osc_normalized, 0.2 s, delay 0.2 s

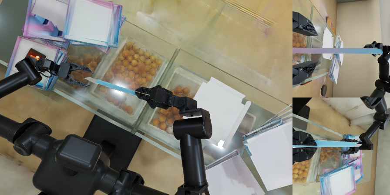R 405 -93 425, -14 75 -64, 98 18 0, 3. L 355 180 257, 18 -98 -9, -98 -18 0, 62. Camera 363 -149 1325, 4 2 -100, 47 -88 0

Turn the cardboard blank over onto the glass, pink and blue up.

[0.000, 0.000, 0.000, 0.000, 0.000, 0.000, 1.00, 0.009, -0.043, 0.000, -0.009, -0.004, -0.002, -0.10]
